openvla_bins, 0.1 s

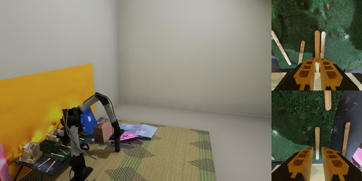R -531 416 1667, -9 94 32, 33 -28 90, 20. L -571 453 1508, -16 93 33, 31 -27 91, 7. Camera 855, 0 -97 -25

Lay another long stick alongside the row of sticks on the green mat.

128 130 129 128 128 128 53 128 130 129 128 128 128 8
